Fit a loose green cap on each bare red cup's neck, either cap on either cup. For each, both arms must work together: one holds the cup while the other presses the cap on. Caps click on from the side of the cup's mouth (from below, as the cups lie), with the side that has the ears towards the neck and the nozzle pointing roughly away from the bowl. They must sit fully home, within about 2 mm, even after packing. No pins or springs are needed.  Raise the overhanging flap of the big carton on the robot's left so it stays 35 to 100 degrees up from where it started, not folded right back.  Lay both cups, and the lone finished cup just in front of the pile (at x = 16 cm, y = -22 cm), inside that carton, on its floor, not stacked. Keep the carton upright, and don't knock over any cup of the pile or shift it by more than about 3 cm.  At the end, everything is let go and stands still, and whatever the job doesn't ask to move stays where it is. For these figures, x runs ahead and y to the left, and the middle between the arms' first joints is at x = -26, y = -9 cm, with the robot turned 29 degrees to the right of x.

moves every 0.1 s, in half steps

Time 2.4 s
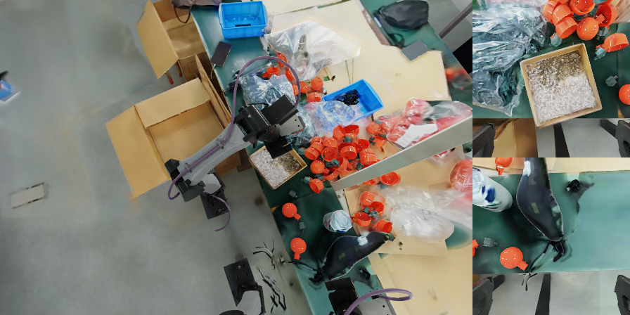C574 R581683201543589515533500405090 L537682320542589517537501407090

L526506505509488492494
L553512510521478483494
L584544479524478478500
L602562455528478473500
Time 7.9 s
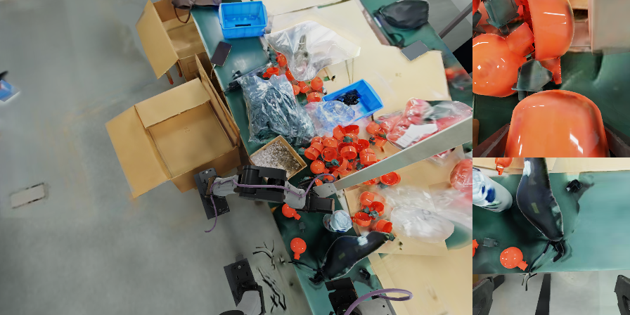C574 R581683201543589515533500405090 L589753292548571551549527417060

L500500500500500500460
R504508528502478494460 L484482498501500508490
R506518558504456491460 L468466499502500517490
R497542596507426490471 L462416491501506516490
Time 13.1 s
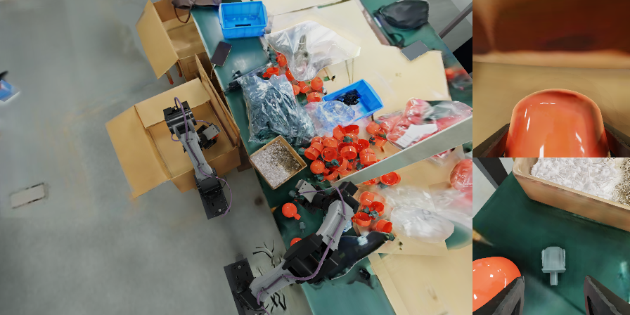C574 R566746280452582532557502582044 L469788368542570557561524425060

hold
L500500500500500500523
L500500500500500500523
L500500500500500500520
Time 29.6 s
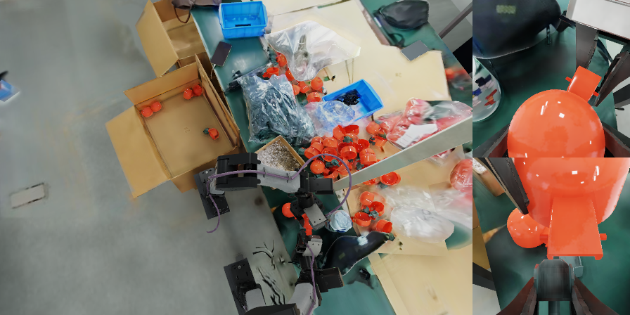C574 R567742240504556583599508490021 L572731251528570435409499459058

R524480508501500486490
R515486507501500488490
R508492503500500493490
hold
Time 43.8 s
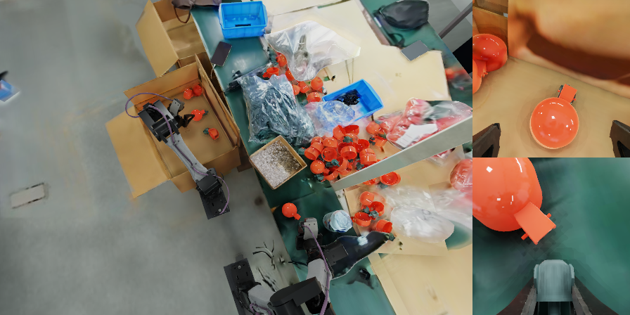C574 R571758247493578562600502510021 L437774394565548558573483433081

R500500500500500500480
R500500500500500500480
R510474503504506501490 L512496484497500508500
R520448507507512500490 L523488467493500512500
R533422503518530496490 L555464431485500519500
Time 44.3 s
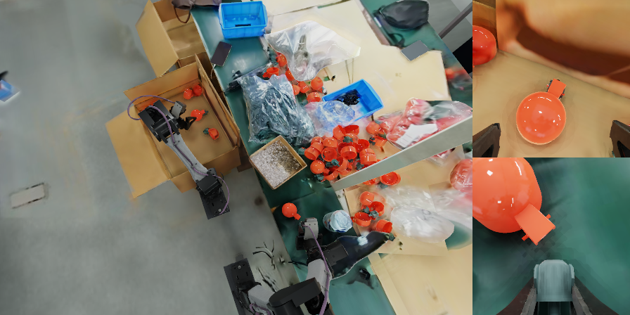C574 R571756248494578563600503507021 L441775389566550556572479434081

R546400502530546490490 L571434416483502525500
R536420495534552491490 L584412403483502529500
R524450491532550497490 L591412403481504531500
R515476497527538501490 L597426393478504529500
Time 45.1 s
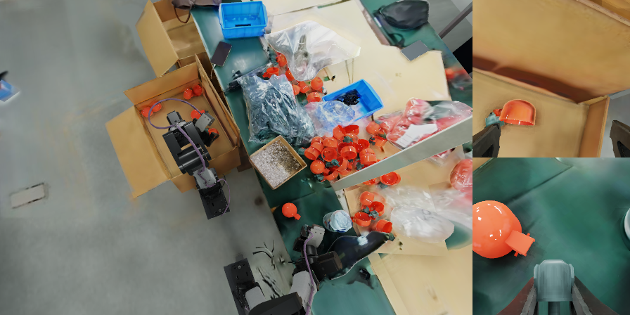C574 R573749246515567572597505475021 L475748354557571541570484431081

R520474503509504492490 L601452368469502521500
R516478502507502490490 L595458372470500523500
R516478502506502492490 L591462373472498524500
R513482502506502492490 L590464385480498523500
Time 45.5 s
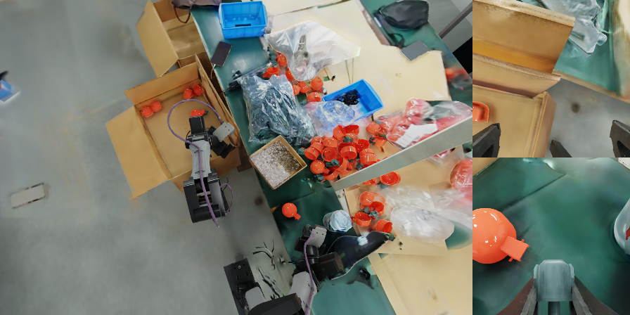C574 R575747246518566573596503474021 L494736336553578533564489424081

R506488502 L588466394487498523500
R503494500 L595468402495504516500
L602468409503508512500
L608468414508514506500
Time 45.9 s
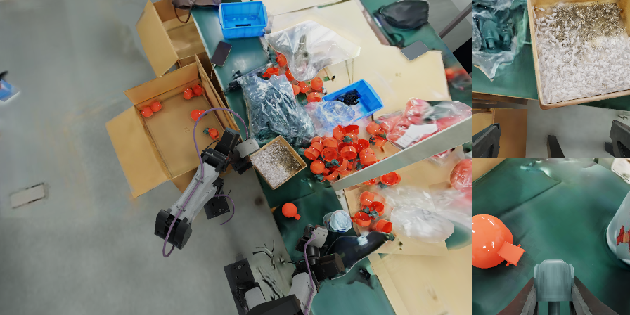C574 R576745246520564574596501473021 L515729315554581521544494410081

L616460420516516499500
L625452425520512487500
L637448423521512476500
L638456414517508465500
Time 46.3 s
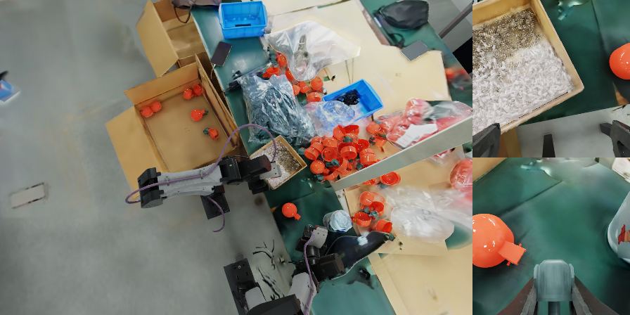C574 R575746246519564574596502473021 L533727293556583507517498401081

L641460401512506454500
L627480386506508449500
L614498370498510446500
L588536401497504458500
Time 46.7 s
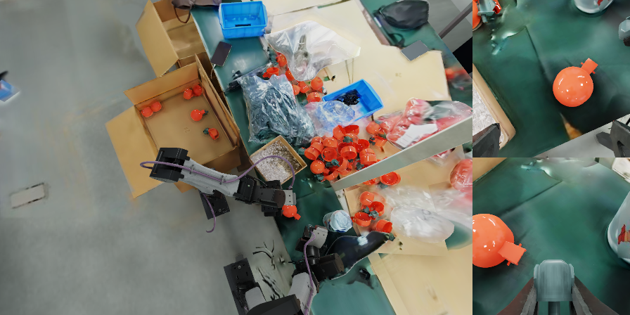C574 R575746246519564574596502473021 L547733270564577498497500400081

L573560430499498469500
L561552473500490477500
L552536494500486477500
L543498503498488476500
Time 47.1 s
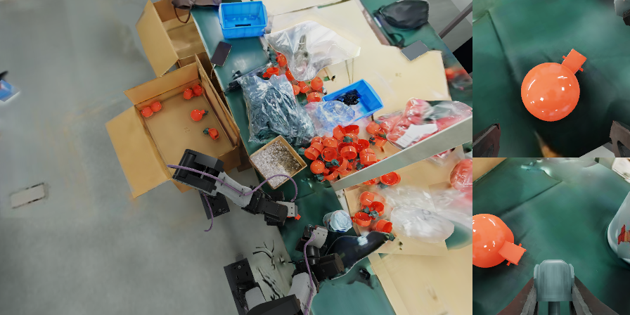C574 R575746246519564574596502473021 L551747264563578498495501400081

L534482505498488476500
L528472506499488479500
L521476509499488482500
L517482511502488484500
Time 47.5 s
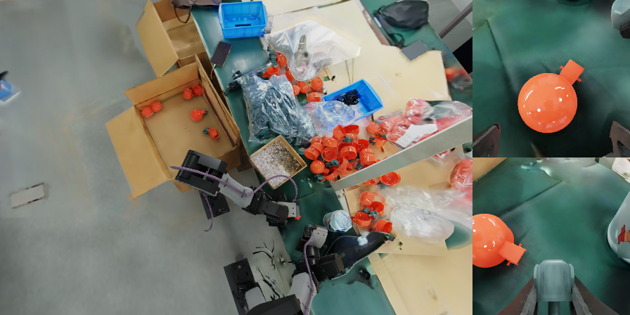C574 R575746246519564574596502473021 L553747264566575497496500400081

L514482511501490486500
L513486510501492488500
L507490508502494491500
L505492504500496493500
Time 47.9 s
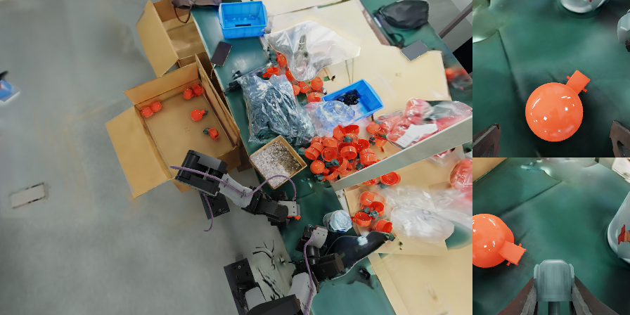C574 R575746246519564574596502473021 L555745265570572500500501400081

L502494501
hold
hold
hold
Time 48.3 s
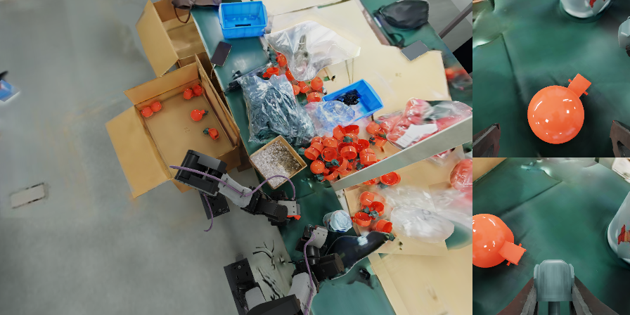C574 R575746246519564574596502473021 L555744265571570501501501400081

hold
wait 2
L512502494500504497500
L524504491496506492500
L529526492496506495500
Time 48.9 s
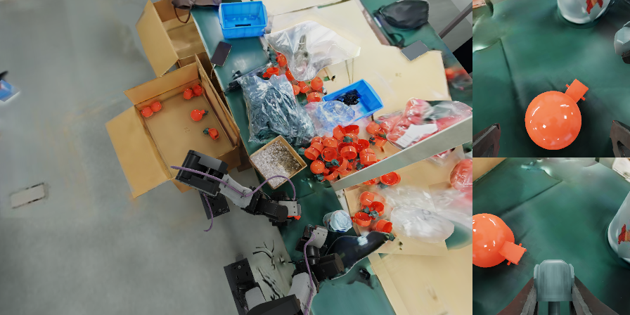C574 R575746246519564574596502473021 L557744264573569500500499400081

L526548495
L520558500500504503500
L519554502
L519540502500502500500
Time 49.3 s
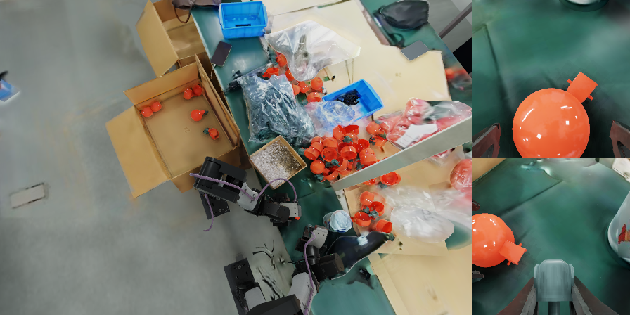C574 R575746246519564574596502473021 L559754264571571500499500400081

L516536502502502501500
L512522501
L509512502
L509504502
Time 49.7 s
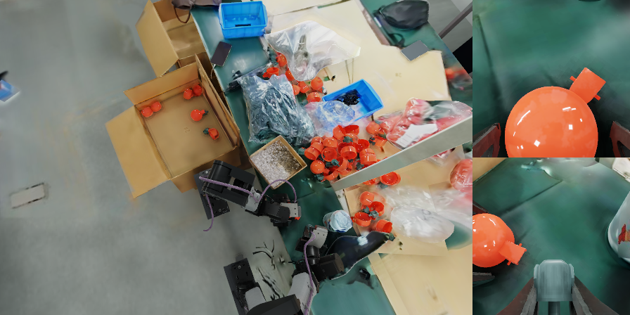C574 R575746246519564574596502473021 L560757264570571500499500400081

L509504502
L508506503
L505506504
L503506502
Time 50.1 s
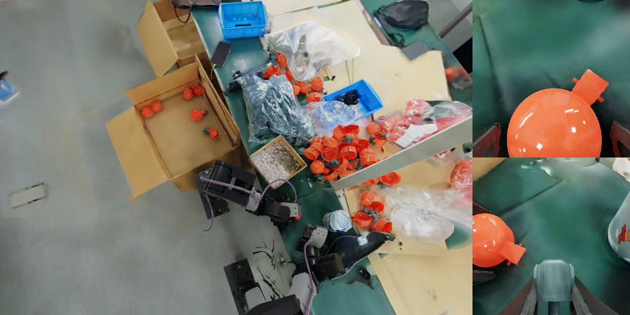C574 R575746246519564574596502473021 L560757264570571500499501400081

L506502499
L504500498
L504498498
hold
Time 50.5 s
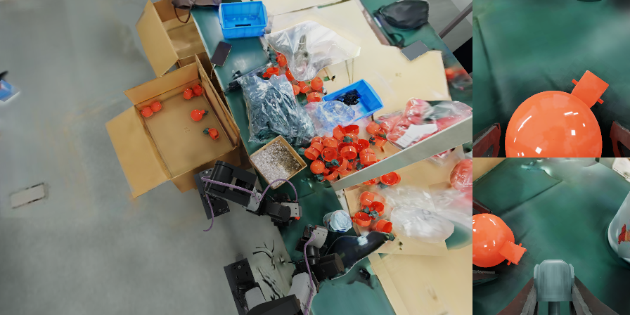C574 R575746246519564574596502473021 L560757264570571499498501400081

hold
hold
L500500500500500500460
L500500500500500500460
L500500500500500500460
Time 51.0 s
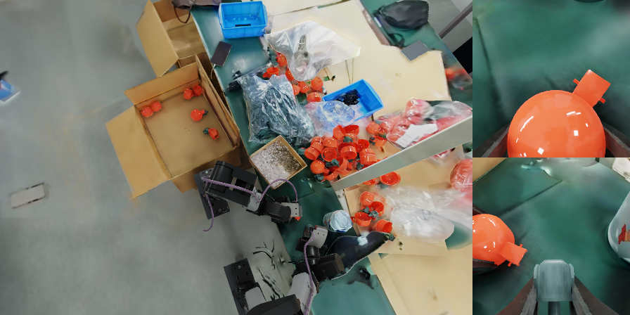C574 R575746246519564574596502473021 L560757264570571499498501400058

L500500500500500500460
L500500500500500500460
L500500500500500500460
L481492488503516510490
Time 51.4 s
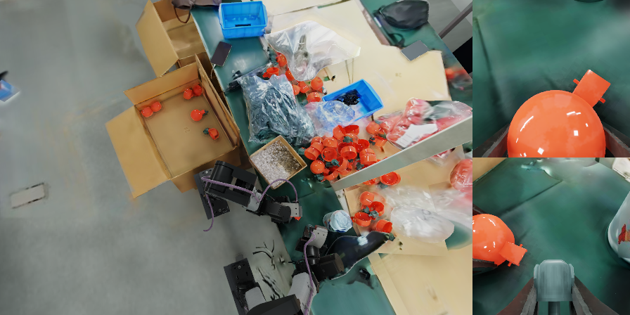C574 R575746246519564574596502473021 L560757264570571499497501400058

L461486478505530519490
L459448481502554514490
L464418491498572506490
R479498521510482497490 L472420511498580503490
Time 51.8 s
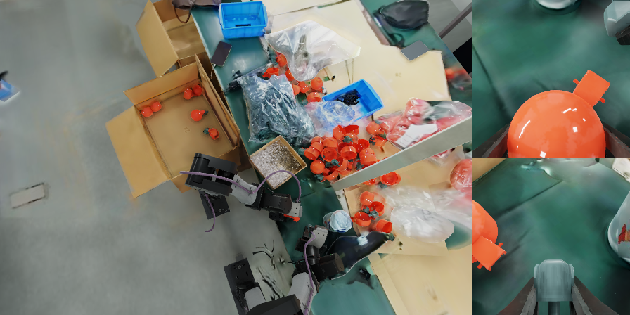C574 R575746246519564574596502474021 L559746265568571485478500403058

R457494543518462493490 L471438515500588503490
R433502562525446494490 L470464510501582506490
R414512573527438498490 L470474503498576506490
R408522568523440503490 L476478492496560505490
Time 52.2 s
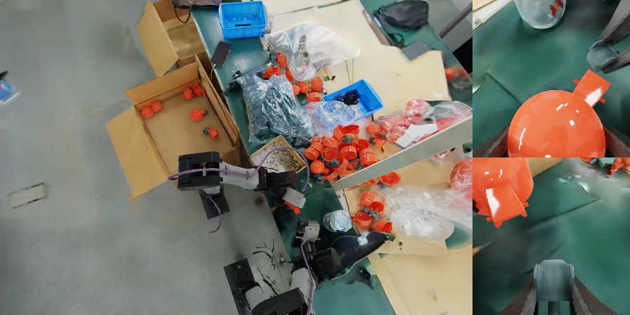C574 R566747253502557582600503495021 L560738272562571466450503414058

R412522559518446506490 L484482488495546504490
R442500544516462502490 L481496483494532505490
R470476533515476497490 L477504480495522506490
R493470522512486494490 L479504481495514506490
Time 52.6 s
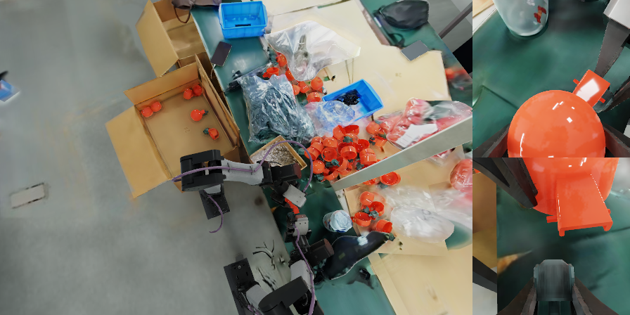C574 R557748258487552584599505513021 L559736272557571458438503421058

R499476517509490494490 L484502485495510504490
R499482514508492496490 L488500486495508504490
R496488512506494499490 L490498487495506504490
R494490511504494498490 L492500491495504504490
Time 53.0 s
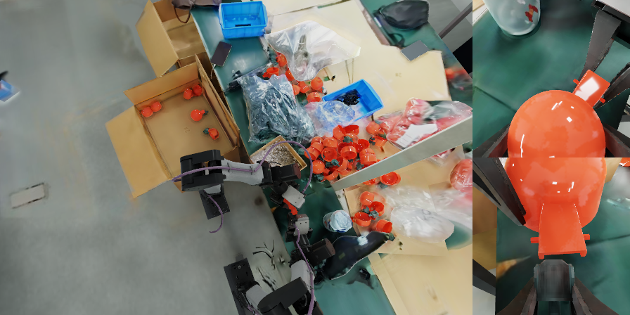C574 R558747259486551585599503514021 L558736271554571456436501423058

R496490509504494498490 L495498494
R498490509504496498490 L498498496
R501492506
R500496503
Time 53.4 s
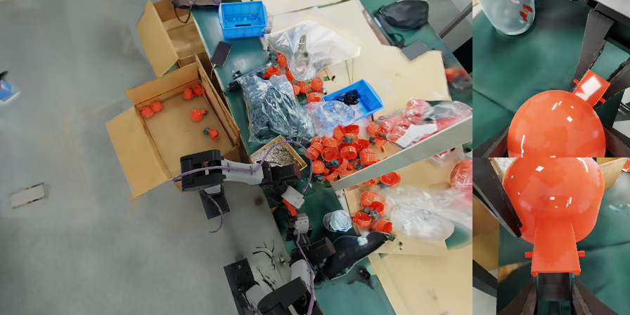C574 R557746260485550585599503516021 L557736270553571454435499424058

hold
hold
hold
R501494498499498502490
R501490498498496503490
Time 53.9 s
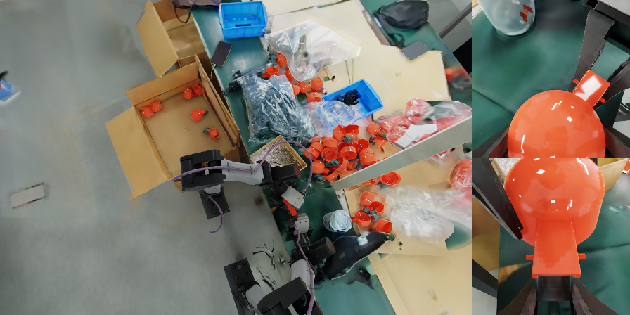C574 R558745261484549585599502517021 L557736270553571454435499424058

R500482497498496503490
R498482493496498505490
R494484491496500505490
R499482492
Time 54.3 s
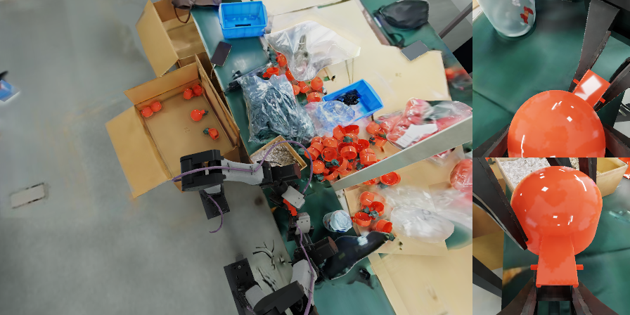C574 R557742260483551585598504518021 L558736270554571454435499424058

R505476496
R510468500502500497490
R506474502 L499502504
R504482501 L498504503
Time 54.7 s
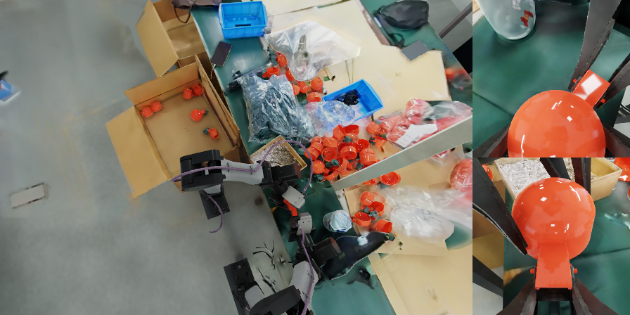C574 R558740260484551584598503517021 L558735270554570453435499424058

R502490501 L498506503
R502490501 L498506503
R502490501 L498506503
R502490501 L498506503
R502490501 L498506503
R502490501 L498506503
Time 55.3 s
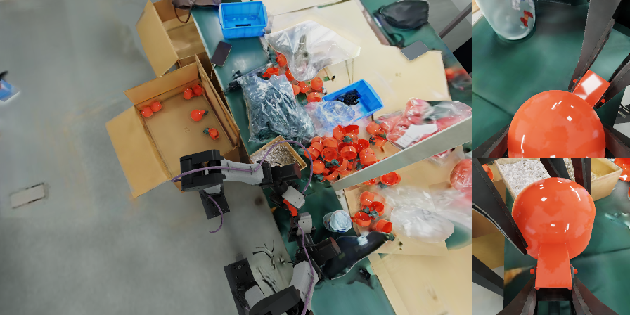C574 R558739260483552584598503517021 L558735270554570453435499424058

R500490503 L498506503
R502492504 L499504502
R502492504 L499504502
R505492504 L499506502
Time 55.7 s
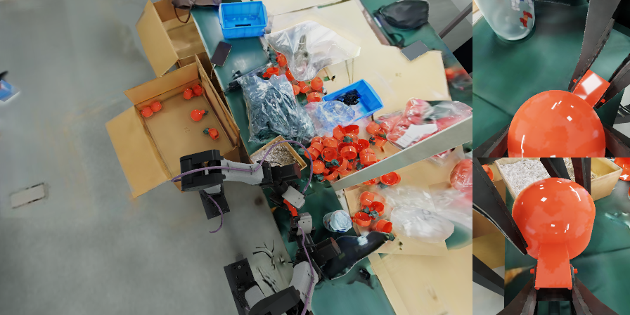C574 R558739260483552584598503517021 L558735270554570453435499424058

R506492505 L499504502
R506492505506498499525 L496506502
R504494505504498501525 L496506502
R502496504504498501521 L494506501
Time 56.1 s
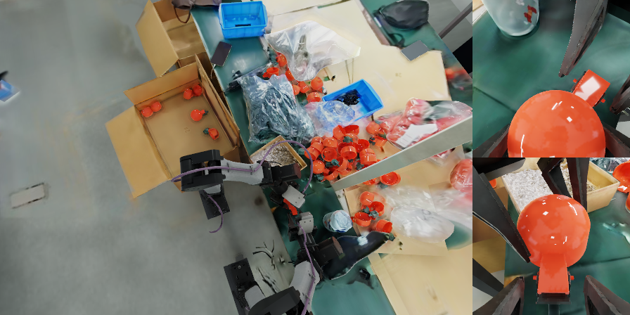C574 R559736261482548586598502520044 L558736271554571456436501423058

R502512497 L496502495
R502524491492504501500 L498498493
R502526491490504503500 L500498493
R498522466490502503500 L500496493
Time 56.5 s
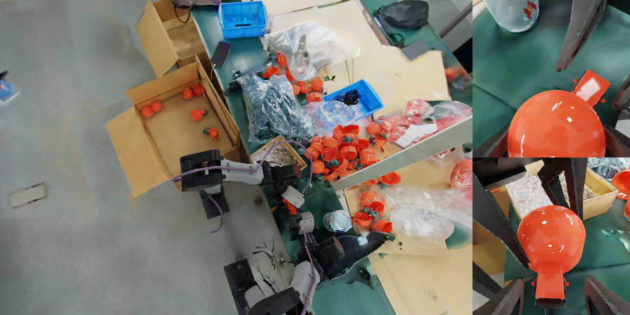C574 R559735261481547587598500521044 L558737271554572456436500423058

R494520442489500504500 L500496493
R502512434491502506500 L490476503495502504490
R502500441495502504500 L480460513494500508490
R497492465 L456436552495480504490
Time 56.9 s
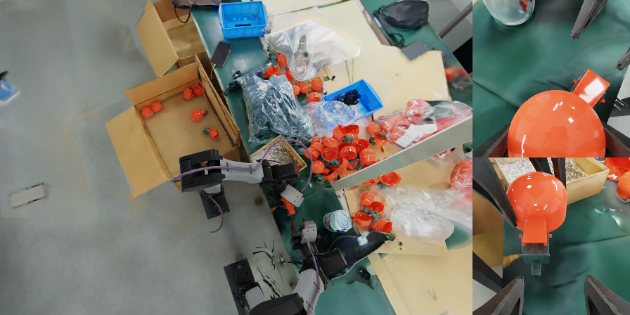C574 R562737253485550585599501517044 L555736273551573455438495422058

R494488485 L439414584496464492490
R490490497 L406426600498450486490
R491492498 L379460596496446489490
R493492500 L361500583493446492490
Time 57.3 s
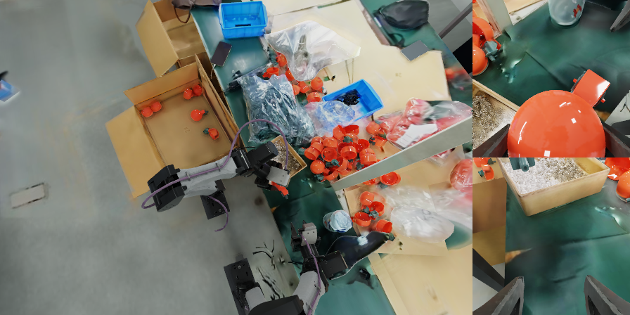C574 R561737251484550585598501518044 L542724291570566474464502407058

R494492501 L362514576494448491490
R497494500 L366520577501448488490
R497496500 L372520579507448485490
L369524586508442486490
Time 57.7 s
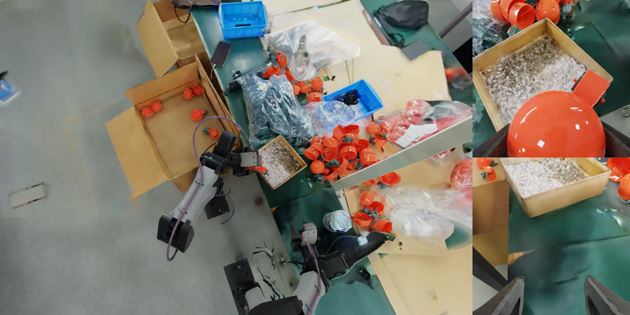C574 R561736251483549585598502518044 L518726311578562510508506401058

L367528589507436485490
L365530588505436484490
L367532589505436484490
L363530594509436484490
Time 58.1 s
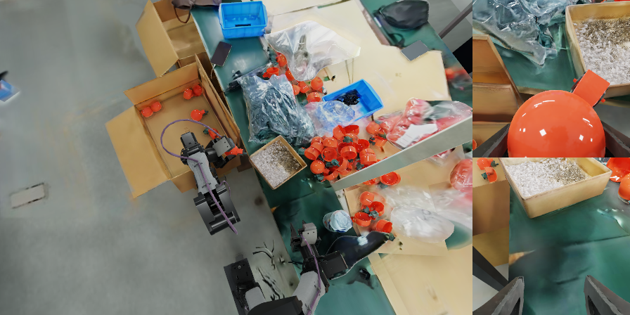C574 R561736251483549585598502518044 L493734328569559542554497416058

L354528605513432490490
L344526612518428493490
L335522618518424496490
L333522617516422495490
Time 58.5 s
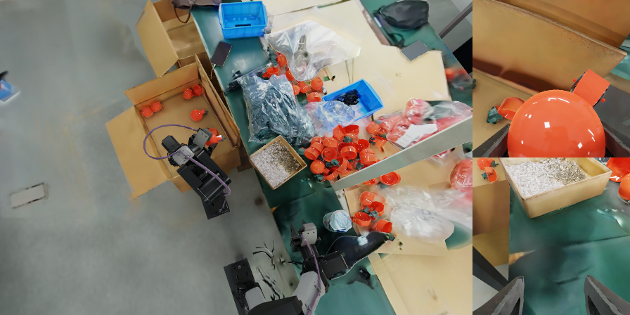C574 R561736251483549585598502518044 L470742343551555566582494443058

L333522614516418492490
L338530610514418491490
L336534606512416491490
L344548605514424495490
